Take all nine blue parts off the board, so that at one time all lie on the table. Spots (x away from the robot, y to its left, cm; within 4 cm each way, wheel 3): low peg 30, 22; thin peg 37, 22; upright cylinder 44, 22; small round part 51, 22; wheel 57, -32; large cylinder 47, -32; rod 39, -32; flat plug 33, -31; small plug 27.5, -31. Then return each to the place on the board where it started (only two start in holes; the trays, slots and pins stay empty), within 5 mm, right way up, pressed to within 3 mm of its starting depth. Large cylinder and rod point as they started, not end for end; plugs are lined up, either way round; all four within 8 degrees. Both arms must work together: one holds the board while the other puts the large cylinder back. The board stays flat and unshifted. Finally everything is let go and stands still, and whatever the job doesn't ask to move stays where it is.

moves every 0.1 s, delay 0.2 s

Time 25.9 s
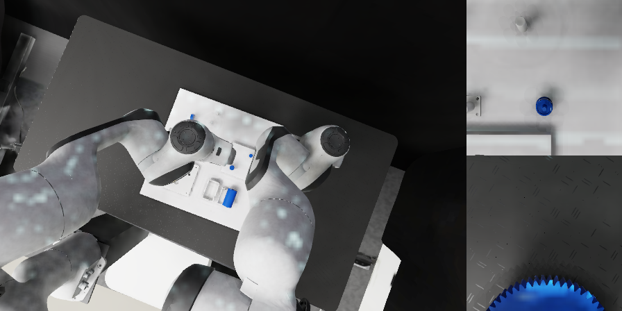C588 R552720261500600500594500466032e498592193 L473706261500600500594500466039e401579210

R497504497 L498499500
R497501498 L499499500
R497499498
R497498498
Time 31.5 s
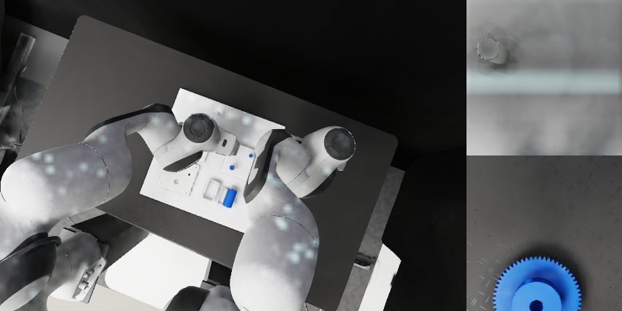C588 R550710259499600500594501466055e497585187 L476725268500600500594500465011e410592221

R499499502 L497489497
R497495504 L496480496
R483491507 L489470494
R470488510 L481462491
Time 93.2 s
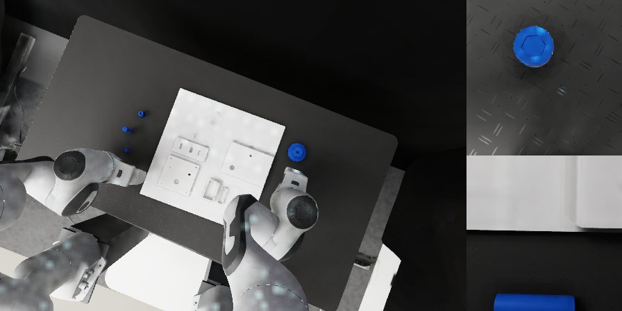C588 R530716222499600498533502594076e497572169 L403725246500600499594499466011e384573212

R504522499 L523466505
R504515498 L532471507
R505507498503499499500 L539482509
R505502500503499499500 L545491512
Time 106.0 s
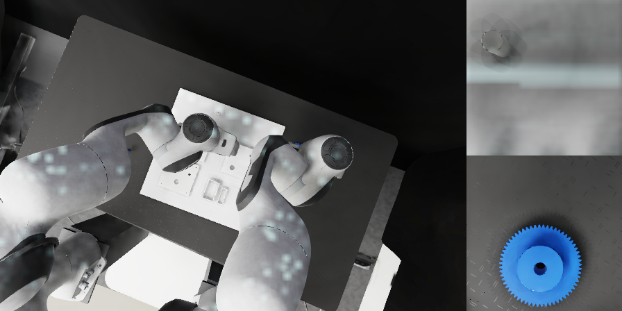C588 R548708254499600500594501467057e493582184 L476724267500600499594499466035e409591221

R510544516 L491454497500502500500
R507535512 L476452495500505501500
R506527510 L464455493499508501500
R505519510 L452467490499510501500
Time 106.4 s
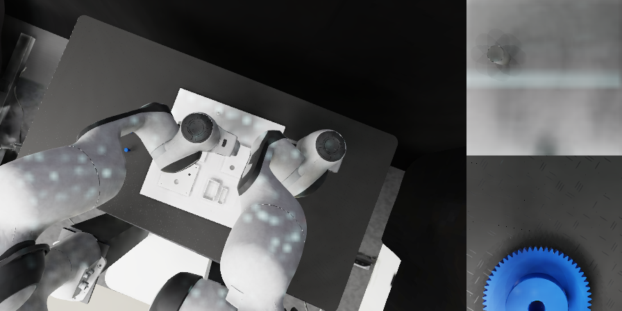C588 R549717258501600499594499466057e494589191 L477720268501600500594499465035e408589220

R505514510502500502500 L446477488499511501500
R505512511502500502500 L445485487498511501525
R505512511502500502500 L447489487499511500525
R505512510502500502500 L448491487499511499515
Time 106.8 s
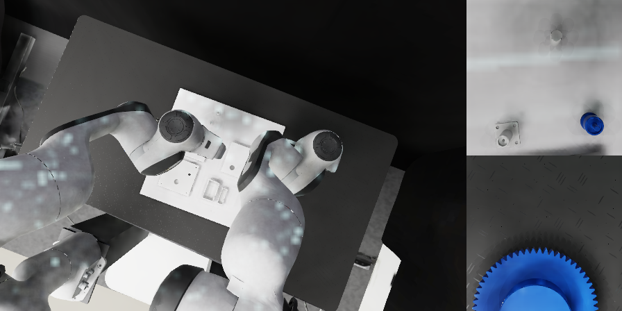C588 R549721258501600498594498466057e494591193 L465710267500600501589500453040e398580214

R505513510502500502500 L449492487499511499500
R505512508 L449491487499511499500
R505510506 L449491488499510499500
R503506504501500501460 L450490488500510499500
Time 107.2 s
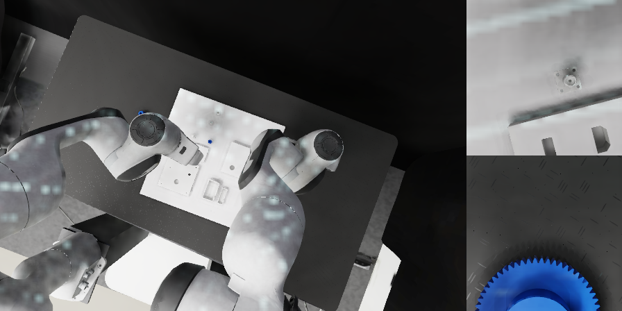C588 R550722259500600499594499465057e495592193 L449709265499600500581501442060e391575211

R501502502501500501460 L450490489500510499500
R499498501500500500460 L450490488500510498500
R499499498500500500469 L451490489500510498500
R498490496500500500469 L450490489500510499500
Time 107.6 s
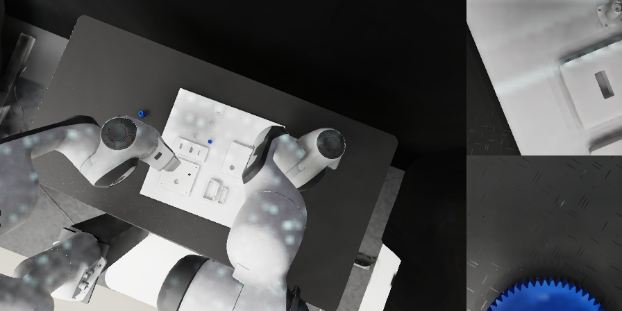C588 R551724261500600500594501466032e496594195 L435709263499600500573501431060e385571207

R497482495500500500469 L450490489500510499500
R491471499 L451490489500510499500
R485461503 L451490490500510499500
R473460509 L452491490501510499500
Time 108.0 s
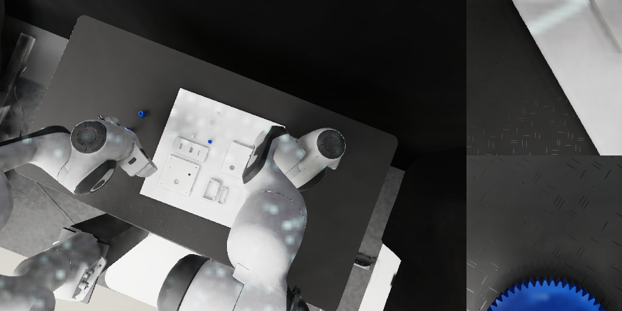C588 R551724261499600500594501466032e496595195 L422708261500600499564500424060e381568203

R464463512 L454491491501509499500
R458472514497501500490 L462492492501507499500
R457481514496502499490 L470492494501505499500
R459487515496502499490 L482492496
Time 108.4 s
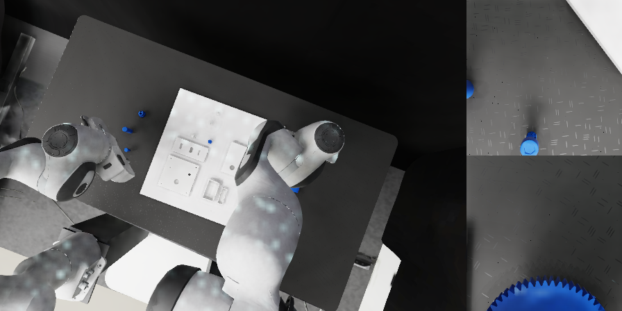C588 R546716266499600503594502467032e493591193 L406708258500600499553499415060e377566198

R461490516496502499490e486496497 L491493498
R463491518497502498490 L496494499
R464493519497502498490 L497494500
R465497520497502498490 L498494500
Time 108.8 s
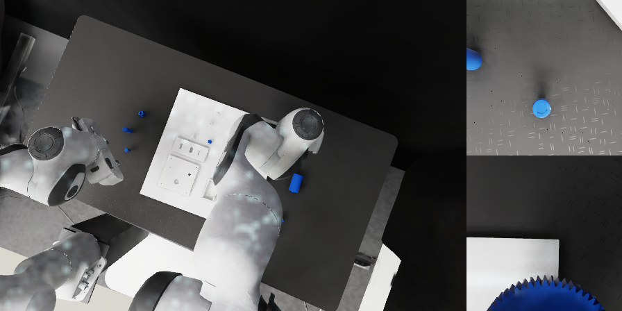C588 R533714273498600503594503467032e487590192 L401707257500600499548499413060e375565195

R467501519496502498490 L498494500
R476503514496502498490 L498495500
R483509511496501497490 L498496499
R489512507496501497490 L499498499
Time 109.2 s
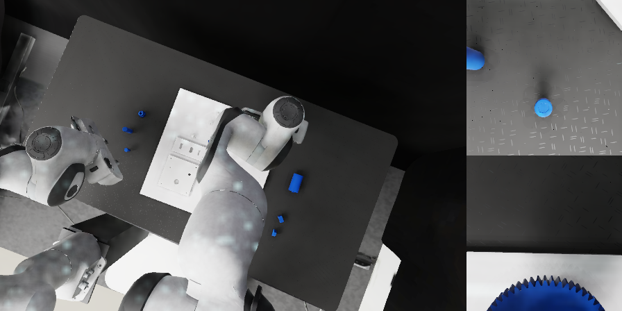C588 R523713279497600503594504467032e485591193 L401707257500600499549499413060e375565195

R492513505497502497490
R494511504497502497490
R496509503498502497490
R498507503498502497490
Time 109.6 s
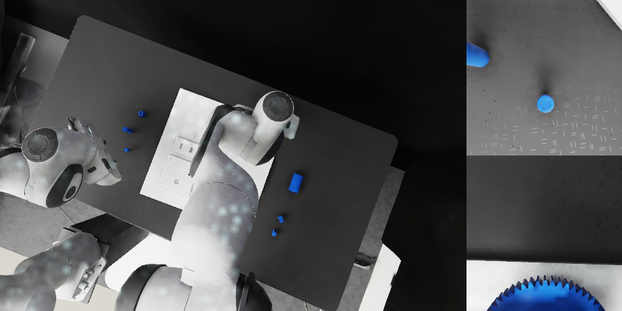C588 R518717282497600502595503468032e483594196 L400706257501600500550500413060e375564193

R499506502499503497490
R499503502499503498490
R499501501499503498490
R500499502499503498490
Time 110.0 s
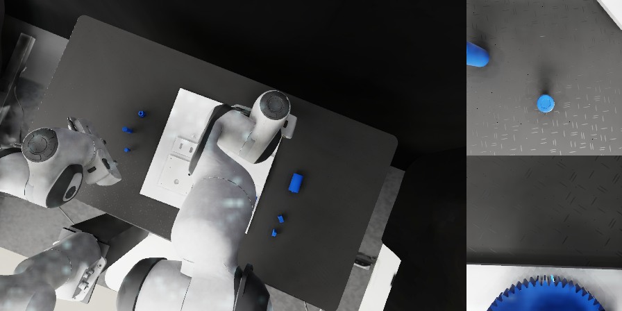C588 R517720282498600500595502468032e482596197 L400706257501600500550500414060e375564193

R500497502500503498490
R500497501500503498490
R500497501500503498490
R500497501
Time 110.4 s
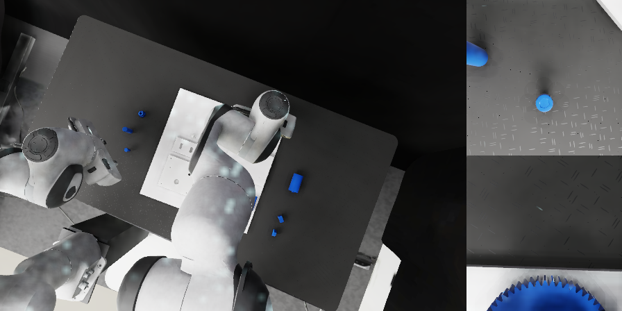C588 R517721282498600500595502467032e482597198 L400706257501600500550500413060e375564193

R500498500
R500500499
R500503499
R499505499
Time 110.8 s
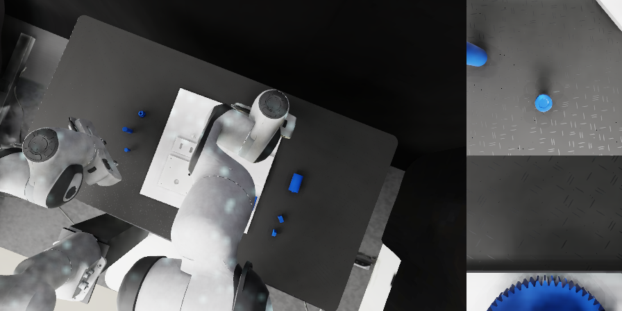C588 R517721283498600501594502465032e482597198 L400706257501600500550500413060e375564193

R499507499
R500506498
R500505499
R501503499
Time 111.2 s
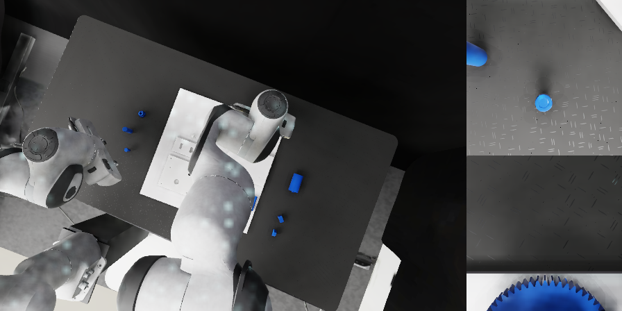C588 R517721283499600500594501465033e482597198 L400706257501600500550500413060e375564193

hold
hold
hold
hold
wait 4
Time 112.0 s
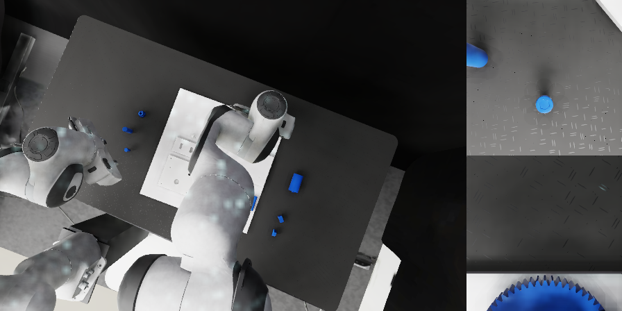C588 R517722283499600500594501465033e482598198 L400706257501600500550500413060e375564193

hold
R500500500500499500524 L505504503
R500500500500499500524 L509508506
R500500500500499500524 L516517510
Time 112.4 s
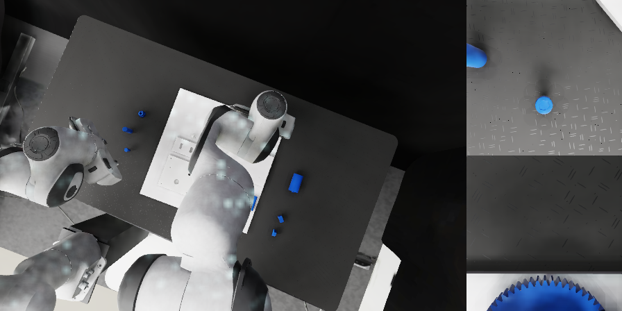C588 R517722283499600500594501465033e482598198 L400706257501600500550499413060e375565194

R500500500500500500506 L521525514
R499491498 L521533513
R499482496 L518539512
R500470491 L511537508
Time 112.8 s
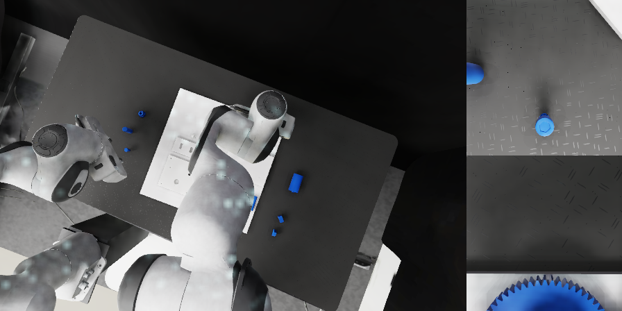C588 R517722283500600500594500465054e482598198 L404709259501600499550499413060e376567199

R500458485 L507532504
R500456471 L503523501
R499458456498501502500 L502514499
R499467444497501503500 L503506499
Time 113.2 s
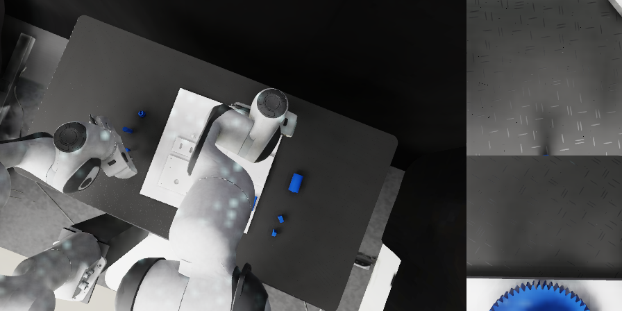C588 R518719284501600502594499466054e482596197 L406719261501600498550498413060e379572212

R499474438497501503500 L503500500
R499481436498501503506 L504497501
R499484436499500502506 L504496501
R499486437 L504497501
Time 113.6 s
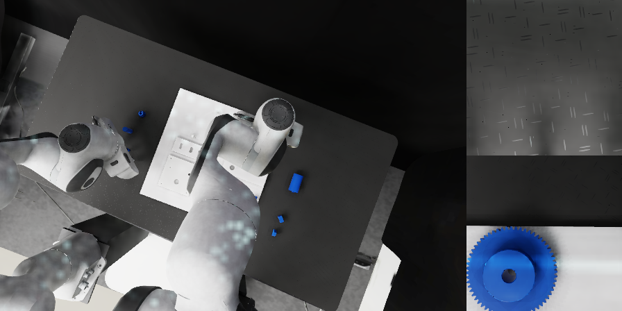C588 R520710273501600500594499465055e482586189 L406723260500600497550498413060e380575216

R499487437 L503497501
R499486438501498502500 L503497500
R499486438501498503500 L502498499
R499486438501498503500 L501498499501500500460
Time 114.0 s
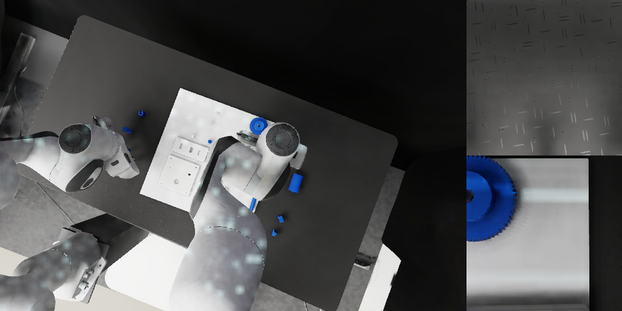C588 R522708259502600499593498464059e483579181 L407723261500600499550499413060e380575216

R498486439501498503500 L500498499500500500460
R497487439501498503500 L499498499500500500460
R496487439501498503500 L499498499500500500477
R496488440501498503500 L498490497500500500489
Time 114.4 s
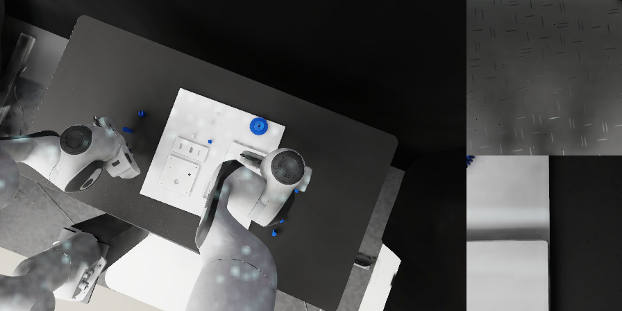C588 R525706246502600499593498464059e485574174 L407723261501600500550499413023e380575216

R495488440502498504500 L497481496500500500489
R494488441502500504500 L504470495500500500489
R492489441502501504500 L510460494
R491489442502501504500 L521461492
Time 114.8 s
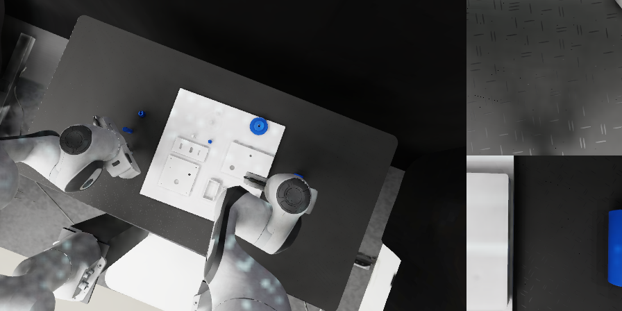C588 R528704230503600498594496467059e489568162 L408722261501600500550500413011e380574214

R491489443503501505500 L530466491
R492489443503501505500 L536477490
R493489443504502505500 L540486490
R493489445504502505500 L545493492
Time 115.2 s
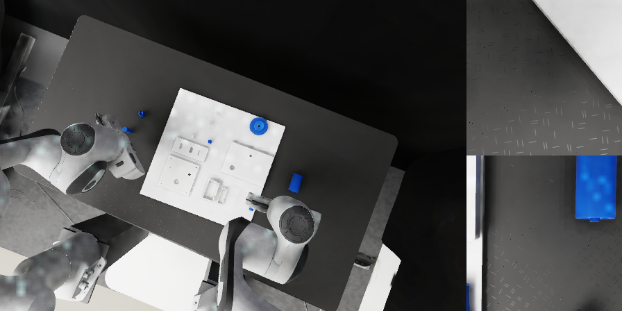C588 R530702215504600497594495467059e495565149 L415712261501600501549501413011e380570207

R492490447504502505500 L548496494
R491491457503502505500e499499439 L550498496
R489492465502501504500 L550501497
R488494477502500504500 L551505497497499500490
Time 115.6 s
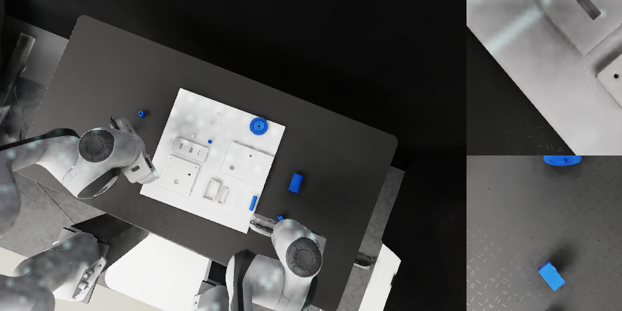C588 R532700201503600498594497467059e498563135 L428709258501600502549502413011e382569204

R488495485501499503500 L551507498497499501490
R488497490 L551508498497500501490
R489497491 L551508499497500501490
R490498491 L551507499497500501490
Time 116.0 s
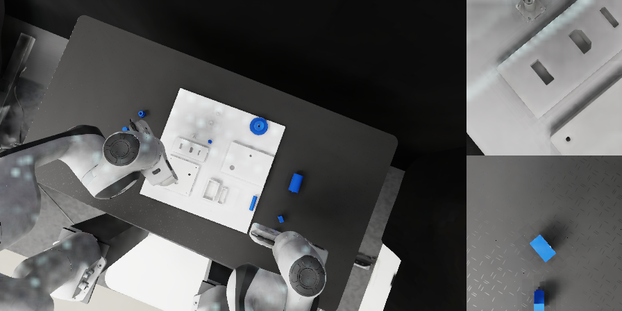C588 R532699196502600500594499465059e498563127 L442708256501600502550501414011e387570205

R490498491 L551507499
R491498492 L552507499
R494497494 L552507499
R497497496 L552507499
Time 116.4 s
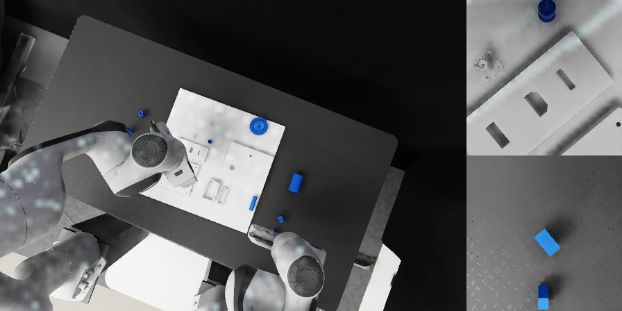C588 R530699195501600500594499465059e498563126 L456708255501600502550501414011e392573208

R499498498 L552507499
L552506499
L553506499
R501502501 L553506499
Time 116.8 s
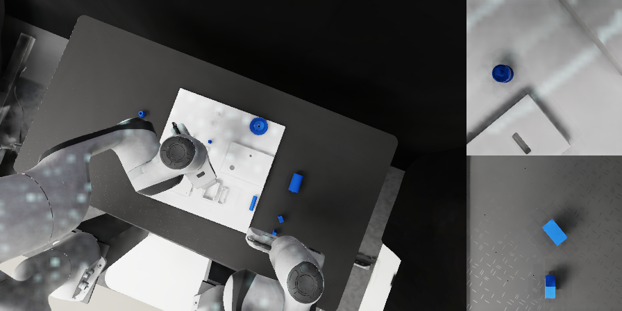C588 R529698194499600501594501466059e497563122 L470708254501600502550501414011e398577210

R501502501 L553506499
R501502501 L551506499
R501502501 L547506499
R502502501e506501502 L539506500
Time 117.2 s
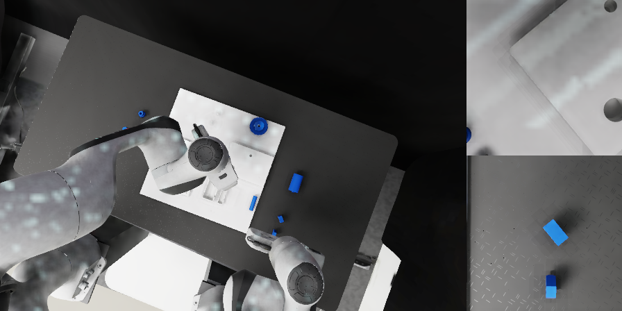C588 R529698194499600501594501466059e497563122 L484708253501600501550501414011e404582212

R502502501e506501502 L533506501
R501502501 L528506501
R500501503 L524505501
R500500503 L521504501
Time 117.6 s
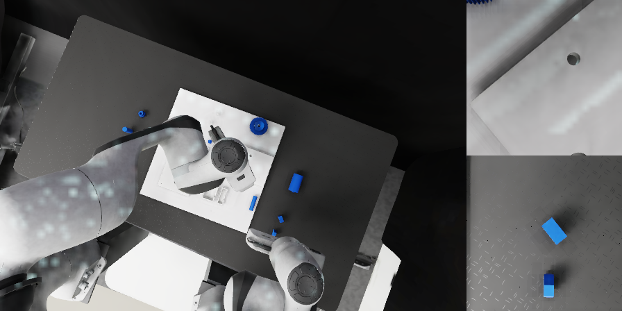C588 R529698193499600501595501467059e498563121 L495709252501600501550500414011e409586214

R501500503 L518503501
R502500502 L515503501
R502500501 L514503500
R502500500 L514503500
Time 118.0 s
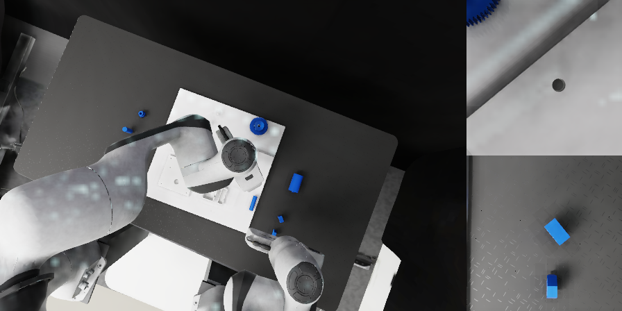C588 R529699194499600501594501467059e499564121 L500709252501600501550500414011e412588215

L514503500
L512503500
L510503500
L507503500
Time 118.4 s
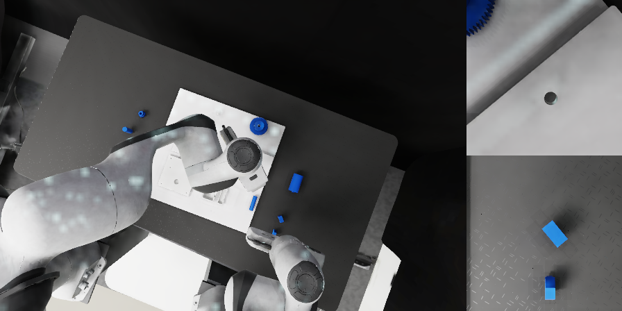C588 R529698194499600501594501466059e499564121 L502709252501600501550500414011e413590215

L506503500
L505503500
L505502500
L505502500
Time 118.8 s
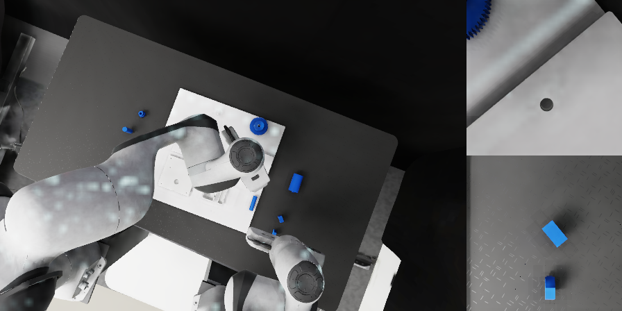C588 R529698194499600500594501466059e499564121 L503709252501600501550500414011e414590215

L504502500
L502501500
hold
hold
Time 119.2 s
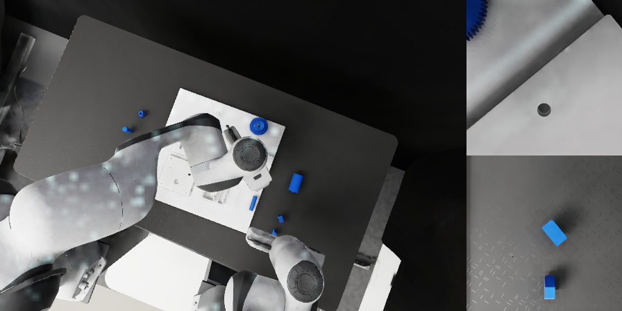C588 R529699194499600500594501466059e499564122 L504710252500600500550500414011e415591216

hold
hold
hold
hold
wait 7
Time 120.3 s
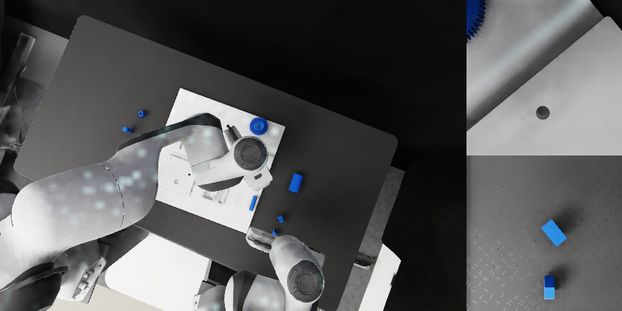C588 R529698194499600500594501466059e499563122 L505710252500600500551500414011e415592216

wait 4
R501507500 L503506501500500501490
R502513500 L507512504499500502490
R504520500 L512517506498500503490
R504525499 L517523509498500503490
R503528499 L520524509498500503490
R503529500 L520524508
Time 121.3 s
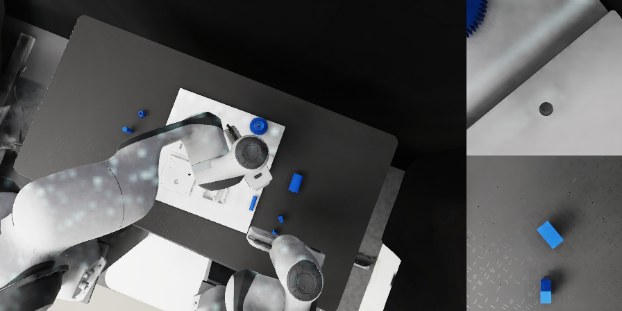C588 R530700194500600501594500466059e499563125 L504710252498600499551500414011e415592217

R504528500 L518519506
R506528500 L514514504
R506527499 L511510503
R507527499499498498500e479516569 L509507502
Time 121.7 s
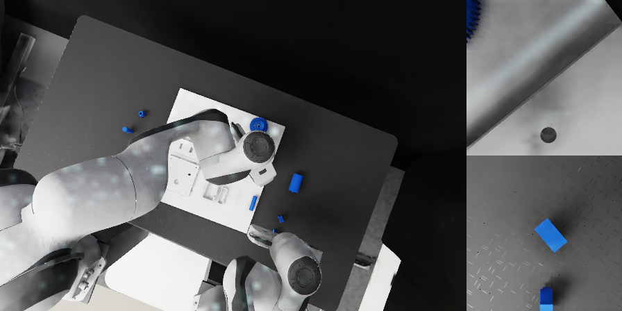C588 R530708194498600501593503464059e499564141 L507715254496600497551499414011e418597219

R504528499499498498500e487519563 L509506502
R504529498e497521557 L509507502
R504531496 L508507502
R505530496 L505507502
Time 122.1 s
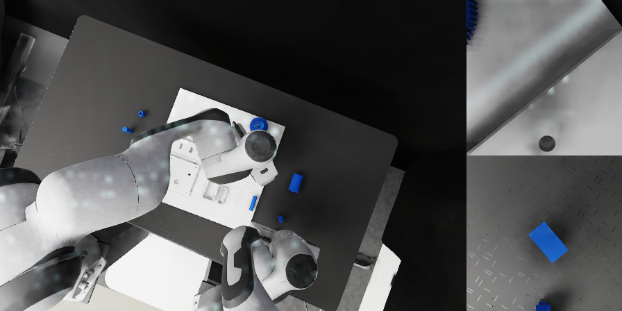C588 R531713195499600502594502465059e494566156 L508715255496600497551499414011e418598219

R505524497 L503506502
R504518498 L501505502
R504510499 L500503501
R504504500 L500502501
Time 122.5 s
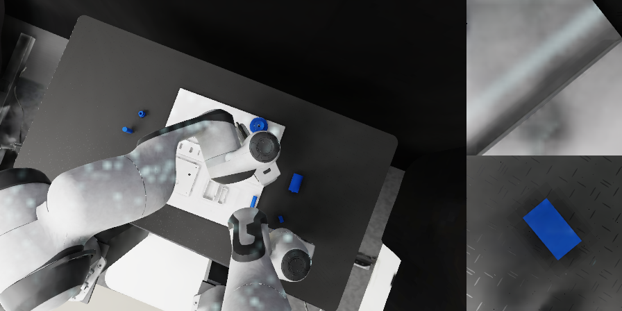C588 R530723193499600499594501466059e496573170 L510718255496600497551500414011e420601219

R504500501 L499502500
R504498501 L499502500
R504497501 L500502500
R505497500 L500502500
